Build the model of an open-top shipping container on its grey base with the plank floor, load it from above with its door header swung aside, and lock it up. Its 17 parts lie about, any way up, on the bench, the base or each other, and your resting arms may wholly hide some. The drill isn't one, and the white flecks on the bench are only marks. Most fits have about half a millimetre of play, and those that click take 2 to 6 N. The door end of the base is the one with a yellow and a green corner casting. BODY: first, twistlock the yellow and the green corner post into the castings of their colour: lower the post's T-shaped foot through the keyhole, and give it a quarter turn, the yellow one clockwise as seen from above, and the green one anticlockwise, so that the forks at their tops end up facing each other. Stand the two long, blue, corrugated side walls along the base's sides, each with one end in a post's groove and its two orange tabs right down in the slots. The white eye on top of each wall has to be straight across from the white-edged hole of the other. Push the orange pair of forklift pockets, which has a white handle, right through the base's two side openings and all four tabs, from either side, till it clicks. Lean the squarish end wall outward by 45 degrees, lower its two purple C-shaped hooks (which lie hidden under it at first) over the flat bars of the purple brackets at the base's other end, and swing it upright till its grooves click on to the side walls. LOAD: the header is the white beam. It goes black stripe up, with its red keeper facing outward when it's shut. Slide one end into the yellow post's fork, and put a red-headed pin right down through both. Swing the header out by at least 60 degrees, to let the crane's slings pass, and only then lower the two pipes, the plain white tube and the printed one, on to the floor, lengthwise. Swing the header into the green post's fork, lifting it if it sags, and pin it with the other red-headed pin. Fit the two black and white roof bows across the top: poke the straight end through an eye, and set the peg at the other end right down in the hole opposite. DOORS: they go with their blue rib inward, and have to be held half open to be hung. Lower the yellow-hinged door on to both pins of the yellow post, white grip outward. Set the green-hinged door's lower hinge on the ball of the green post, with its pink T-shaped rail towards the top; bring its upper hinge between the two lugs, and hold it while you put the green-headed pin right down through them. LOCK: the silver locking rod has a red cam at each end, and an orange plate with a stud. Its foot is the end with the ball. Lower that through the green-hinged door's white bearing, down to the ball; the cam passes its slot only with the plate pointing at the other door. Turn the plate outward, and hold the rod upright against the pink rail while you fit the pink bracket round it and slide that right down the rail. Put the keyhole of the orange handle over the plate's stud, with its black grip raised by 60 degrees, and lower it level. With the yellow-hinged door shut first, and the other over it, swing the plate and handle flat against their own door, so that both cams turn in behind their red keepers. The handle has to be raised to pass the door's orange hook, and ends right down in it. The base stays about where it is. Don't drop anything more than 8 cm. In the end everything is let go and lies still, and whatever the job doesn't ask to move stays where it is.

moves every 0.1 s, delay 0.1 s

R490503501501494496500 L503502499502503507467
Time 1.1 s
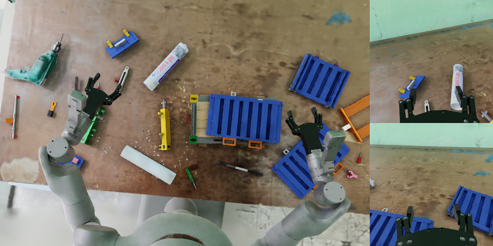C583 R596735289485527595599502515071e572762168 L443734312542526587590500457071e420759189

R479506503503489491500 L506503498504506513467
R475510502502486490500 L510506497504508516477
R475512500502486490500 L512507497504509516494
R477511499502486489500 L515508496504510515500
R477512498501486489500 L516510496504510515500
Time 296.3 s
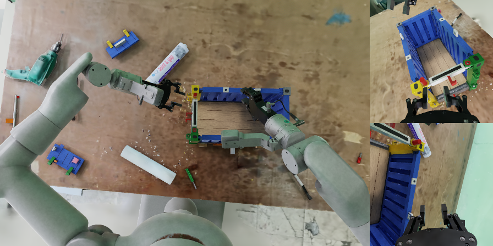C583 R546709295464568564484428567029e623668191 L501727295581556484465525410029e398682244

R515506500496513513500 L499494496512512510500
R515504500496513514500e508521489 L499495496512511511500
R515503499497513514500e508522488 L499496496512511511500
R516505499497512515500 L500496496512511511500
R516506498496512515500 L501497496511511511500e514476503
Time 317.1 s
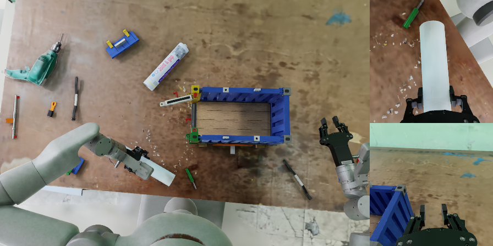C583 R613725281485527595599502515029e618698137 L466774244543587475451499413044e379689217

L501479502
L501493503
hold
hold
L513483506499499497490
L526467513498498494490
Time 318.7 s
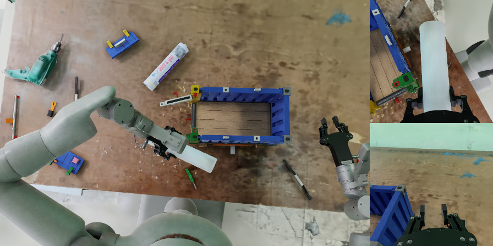C583 R613725281485527595599502515029e618698137 L502727259556576467458491410044e397673240

L528488517496496504490
L530492517496495504490
L531496518495495504490
L530499518495495504490
L531501518496493504490
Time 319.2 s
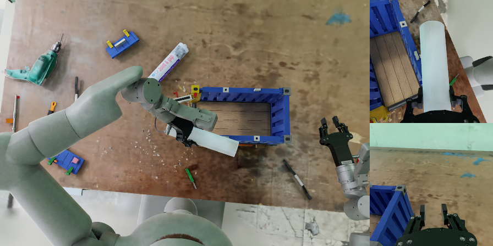C583 R613725281485527595599502515029e618698137 L516723268554577465468481407044e414667251

L532504518496492504490
L531505517496493504490
L531507516496493504490
L532508516496492504490
L529508514497492504490
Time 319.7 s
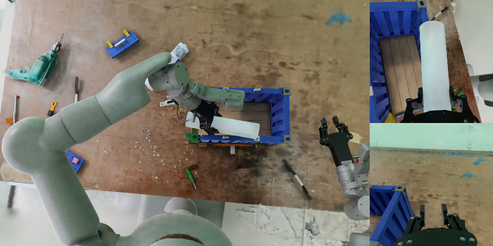C583 R613725281485527595599502515029e618698137 L532726277553579468483472405044e429667257

L519505509498495502490
L516503506498497501490
L516504506498496502490
L516504505498496502490
L513503504499496501490
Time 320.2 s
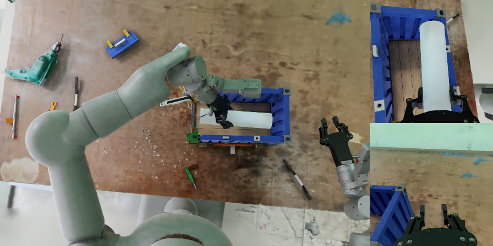C583 R613725281485527595599502515029e618698137 L541728281552580470493469405044e440669260

L510503504499497501490
L508502502
L508502502499498501490
L507502502e509496499
L507502502499498500490e509496499
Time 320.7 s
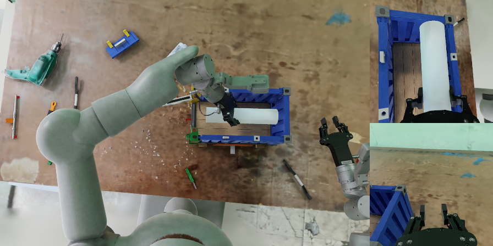C583 R613725281485527595599502515029e618698137 L545729282552580470496467406044e444669261

L505502503500498501490
L503501502
hold
hold
hold
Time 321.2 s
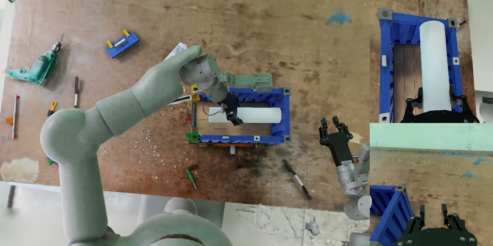C583 R613725281485527595599502515029e618698137 L547729283552580471498467406044e447669261

hold
L502515499500500502490
L505530498501501503490
L504527497
L502526497
L502532498
L500527496
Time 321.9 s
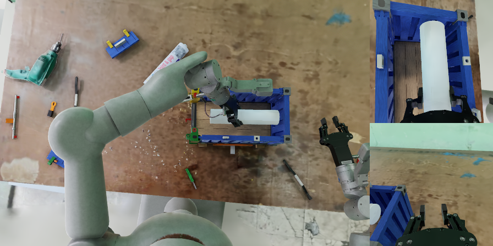C583 R613725281485527595599502515029e618698137 L548742283550582472498469405044e449673262

L501527495
L503531494
L502526493
L502525493
L503527495
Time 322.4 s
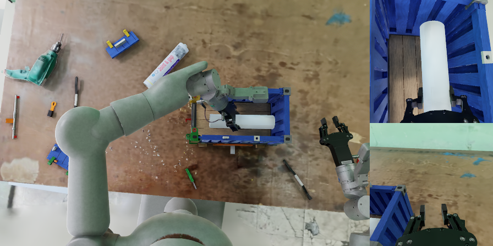C583 R613725281485527595599502515029e618698137 L549754281550582472498469405044e450680263

L502527493
L502522495
L501519496e500517502
L500517498e500516501
L502512497
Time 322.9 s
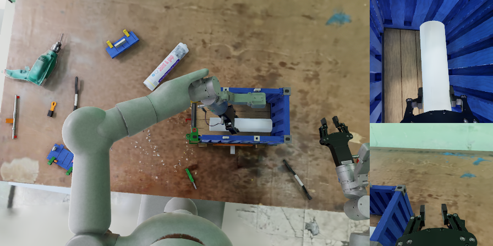C583 R613725281485527595599502515029e618698137 L550765279549582471498468405044e450686264

L502510499
L501509498
L500509499
L500506500
L500505500
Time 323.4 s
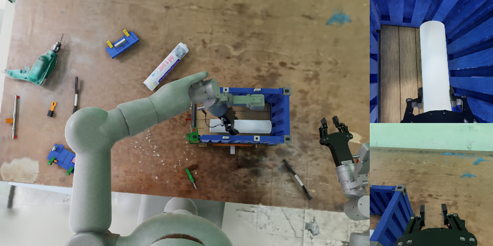C583 R613725281485527595599502515029e618698137 L550769279550582472498468405044e451689264

L500506499
L500507499
L500506500
L500503500
L500502499e498506500
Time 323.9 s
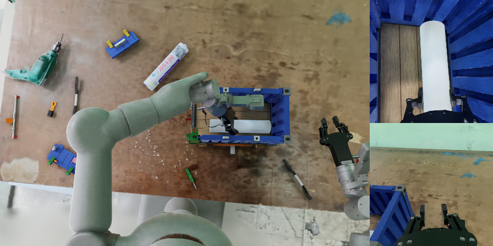C583 R613725281485527595599502515029e618698137 L550770279550582472498468405044e451691264

Le498506500
hold
hold
hold
hold
L500500500500500500514
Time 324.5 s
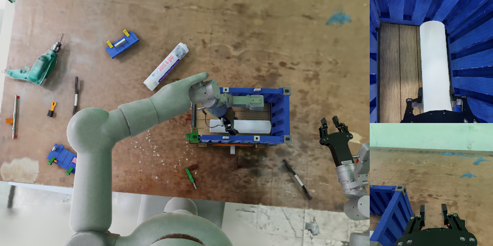C583 R613725281485527595599502515029e618698137 L550771279550582472498468405044e451692264

L500500500500500500512
L500500500500500500510
hold
L500496500
L499493500
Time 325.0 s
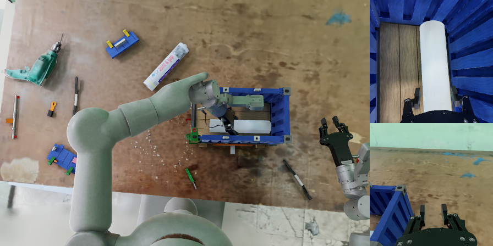C583 R613725281485527595599502515029e618698137 L550771279550582471498468405055e450691264

L499483502
L499474503
L499466505
L499463506
L498461508
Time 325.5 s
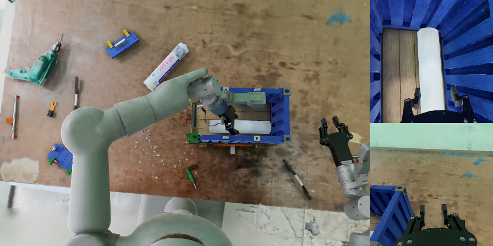C583 R613725281485527595599502515029e618698137 L549759279549582471498467405055e449685264

L497462509
L497462509
L498462507
L499461506
L499461506
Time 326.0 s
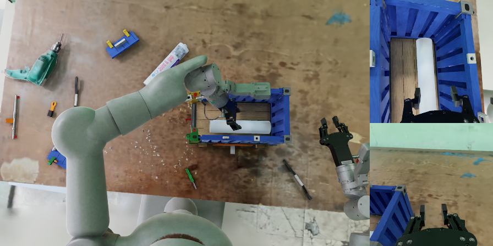C583 R613725281485527595599502515029e618698137 L548740282549582471498467406055e446676263

L488471512503496498500
L477481517504493497500
L469487520503491496500
L482491512502494497500
L481491512502494498500
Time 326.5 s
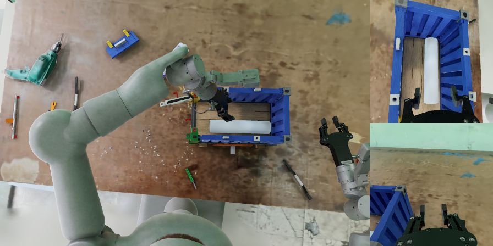C583 R613725281485527595599502515029e618698137 L538731289556581480507471404055e434672260

L477489515502492498500
L470487521503489498500e469490489
L482491512502493499500e483489492
L479494513503493500500
L474494516503491500500
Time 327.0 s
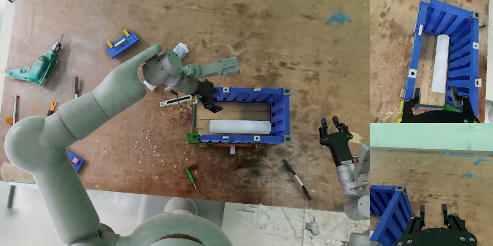C583 R613725281485527595599502515029e618698137 L528727295559580490518474405055e424670257

L467492520504489499500
L481494511503494499500
L480497511502494500500e486492490
L474498514503491501500e483491488
L465498520504488501500
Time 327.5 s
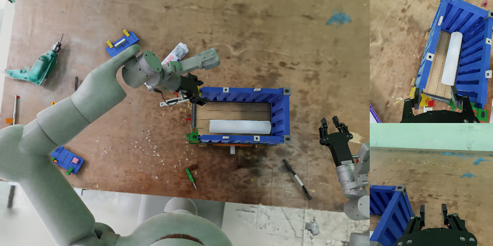C583 R613725281485527595599502515029e618698137 L513725304560580505535479409055e413669252

L479499511502494500500
L479503510502494501500
L473506513503491502500
L466507516503489502500e482497486
L480504509501494501500e491493491
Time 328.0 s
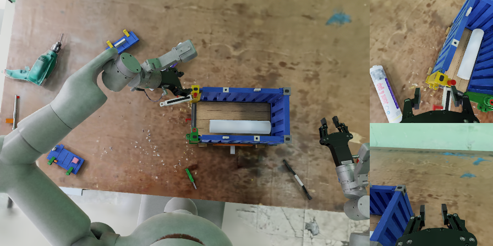C583 R613725281485527595599502515029e618698137 L501728309557581515547483413055e406669247

L480507510502494502500
L475513512502492502500
L468517514502491503500
L481511508501495502500
L483515506501495502500
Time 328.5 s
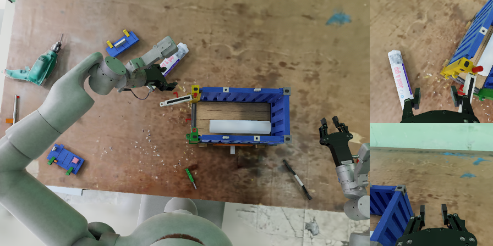C583 R613725281485527595599502515029e618698137 L490733314552582524557488419055e401670243

L478521509502493503500
L473527509501492503500
L484517505500495502500
L486520504500495502500e498501498
L484526505501495503500e498503499
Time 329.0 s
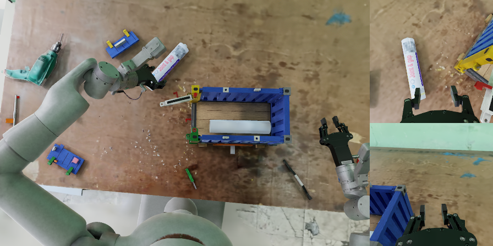C583 R613725281485527595599502515029e618698137 L481742318546583531565492425055e397673241

L479532505501494504500
L487520503500496502500
L489522501499497502500
L488528502500496503500
L484535501500495504500
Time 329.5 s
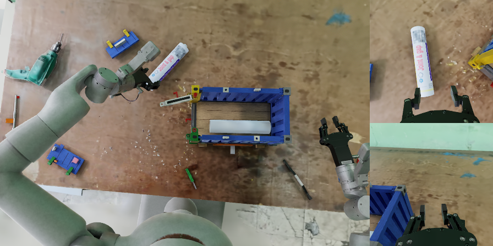C583 R613725281485527595599502515029e618698137 L474755320539585535571497430055e397676241

L490524499499497502500
L493519499499498502500
L494518500
L494519498500498502500
L495515499
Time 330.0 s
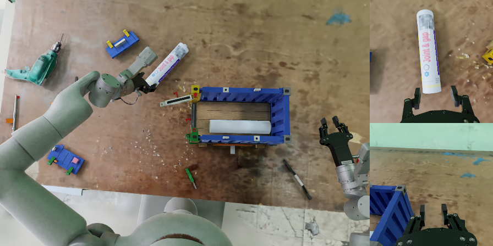C583 R613725281485527595599502515029e618698137 L470765320535586537574499433055e397679242

L497512498
L497510499500499501500
L496509500
L497508499
L497509499500499501500
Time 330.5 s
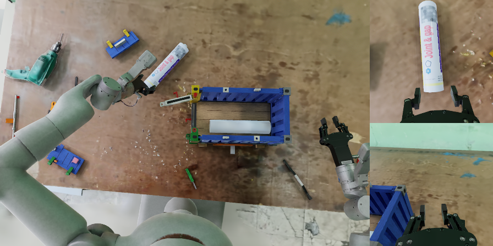C583 R613725281485527595599502515029e618698137 L469769319534587537575499434055e397680242

L497508500
L499506499
L499503500
hold
hold
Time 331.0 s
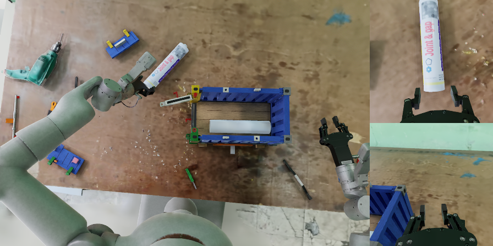C583 R613725281485527595599502515029e618698137 L468771319533587537575500434055e397681244

hold
L502510504
L506518508
L507522507
L506519506
L504513504
L503510503
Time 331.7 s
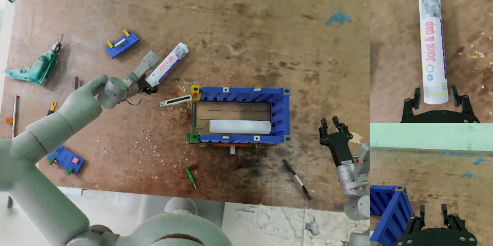C583 R613725281485527595599502515029e618698137 L471779322533587537575500434055e401684247

L503509504
L503509503
L503508503
L503507502
L502506502
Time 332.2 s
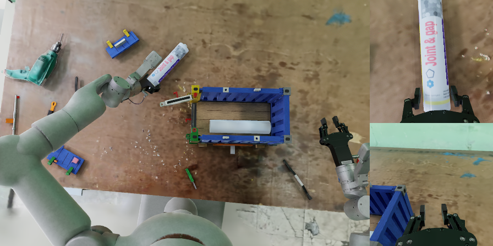C583 R613725281485527595599502515029e618698137 L473783324533587537575500434055e404686250

L502507502
L501505501
L501503500
hold
L500501500500500500493
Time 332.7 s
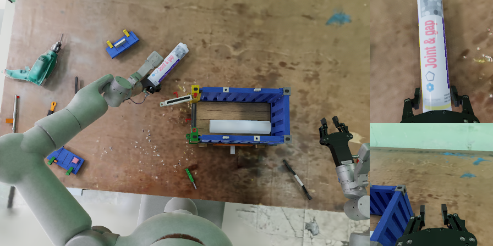C583 R613725281485527595599502515029e618698137 L473785325532587537575500434055e405687250

L500500500500500500493
L500500500500500500495
hold
hold
hold
L500500500500500500460
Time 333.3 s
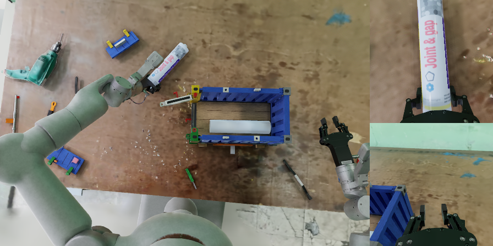C583 R613725281485527595599502515029e618698137 L473785325533587537575500434048e405687251

L500500500500500500460
L500500500500500500460
L500500500500500500460
L500500500500500500460
hold
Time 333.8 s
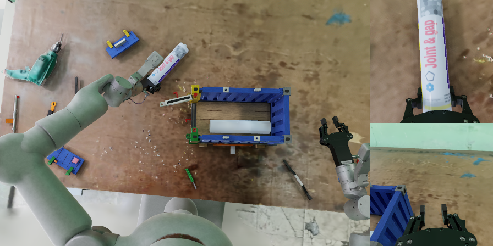C583 R613725281485527595599502515029e618698137 L473785325533587537575500434045e405686250

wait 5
L500496500
L499492500
L500480500
L500470501
L501464503
L501463503
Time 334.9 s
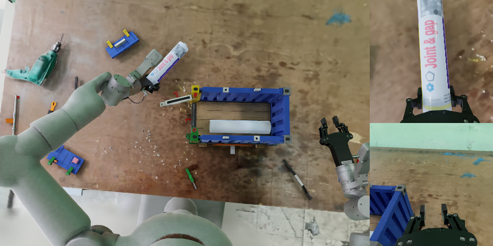C583 R613725281485527595599502515029e618698137 L473776324532587536575500434045e403683249

L501476503
L501489503
L500498501
hold
hold
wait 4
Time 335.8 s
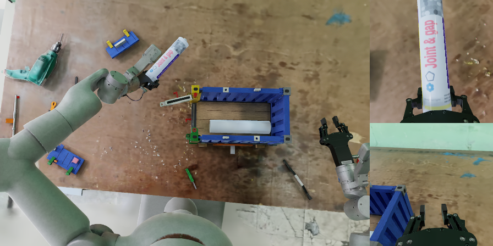C583 R613725281485527595599502515029e618698138 L473770324532587537575500434045e402680247

hold
hold
R489497510498499499526 L506490508505501502490
R478495519497498499526 L513479516510502504490
R470491523498496498518 L517475517512503504490
R470493522498497499505 L514477515512503504490
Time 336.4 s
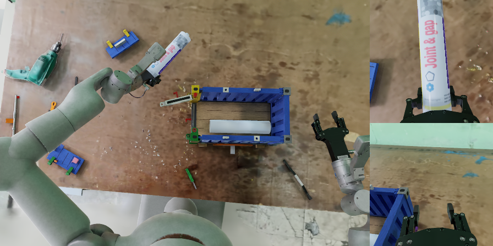C583 R607724286484530594599501516054e621697143 L476764330529584546574510434045e404679248

R468493523497497501500 L511478515512502504490
R468494522497497502500 L511479514512502504490
R469494522498498503500 L510480512512502504490
R468496523497498504500 L508481510512502505490
R469498522497498505500 L507482509512502504490
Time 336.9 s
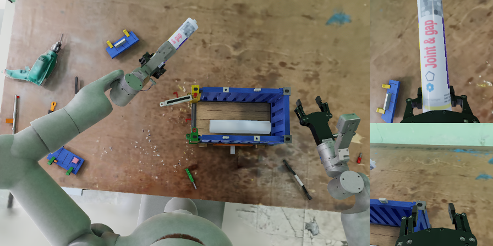C583 R593722297481535592598507518055e626694158 L480754337524574562571531436045e406676249

R470498522497500506500 L506483508512502504490
R470498523496501508500 L504484508512502505490
R470497522496500508500 L504485507511502505490
R471495524497501508500 L503486505511502505490
R471493525497502510500 L503486505512502505490
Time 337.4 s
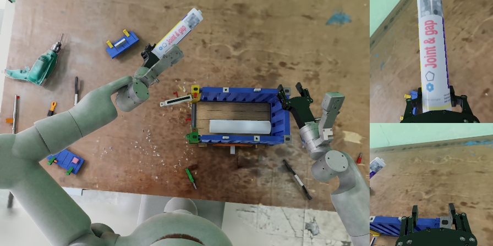C583 R580721308478538590596523514055e628689175 L482745341520561576566549443045e407675250

R472494523497501510500e498500535 L502488504511501504490
R473494524497501510500e497503534 L502488502511501504490
R472499524496502512500 L503487502512502505490
R474498522497502510500 L503489501511502505490
R474492522499502510500 L503490500511501504490
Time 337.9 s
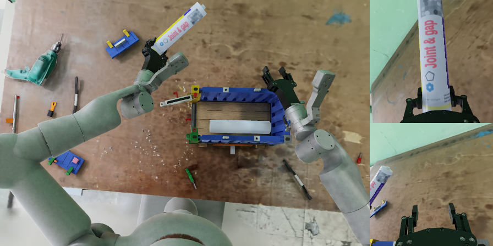C583 R567717319474538589591542508055e626688192 L482737343518545588560565454045e408675250

R473490523499502511500 L503489499512501504490
R473491522498501511500 L504492498511502504490
R472490522499501511500 L504493498511502504490
R471489522499502511500e488511530 L504492498512502504490
R471490520499502510500e487515528 L505493497511502504490
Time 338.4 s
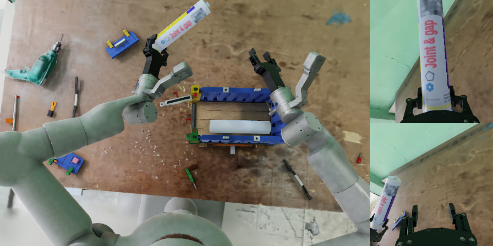C583 R555711330471534589581559504055e621688206 L484730344517525595555578470045e409676251

R470493519499502512500 L505494497511501504490
R469493520498502512500 L507492498512501503490e504512505
R470490519499501511500 L507494498511501503490e503514505
R469488518500501511500e481522525 L507493500511500503490
R470490516499502512500e479528524 L508491502511500503490
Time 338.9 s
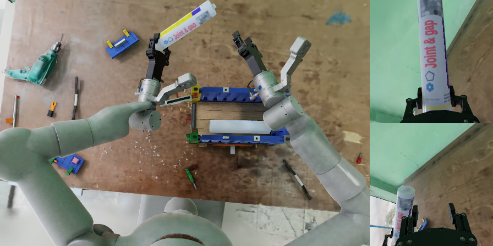C583 R541705340469529590568573500055e614693218 L486724343517505598550586487045e411680253

R470496513498502512500 L508492502510501502490
R480499508499501507500 L504497501506501501490
R483497507500500505500e486518511 L502502500e498511501
R485495507500501506500e485523511 L501503499e496511500
R483500505498501507500 L499504500
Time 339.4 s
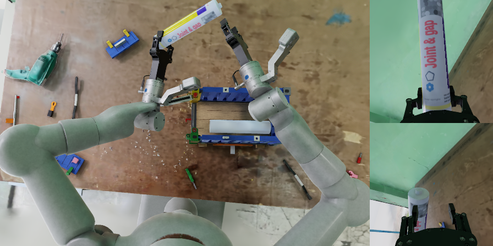C583 R532702345467525591557582498055e607702226 L488721344518495598548587495045e413682255

R487500504499500505500 L500502500
R490498504500500504500
R492498504500501503500e488517506
R492498503499500503500e487520505 Le497508499
R491501502499500504500 Le496509499
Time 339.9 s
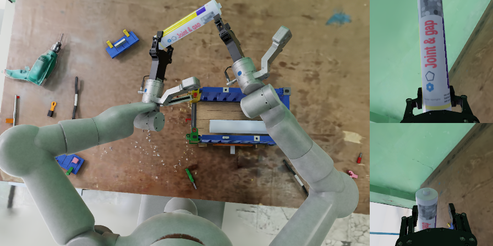C583 R527702347467524591551586496055e601708229 L488721344518496598548588495045e412684255

R493501502 L499502500
R493499502500500502500
R496499502e493508503
R498499501e494508502
R498501500
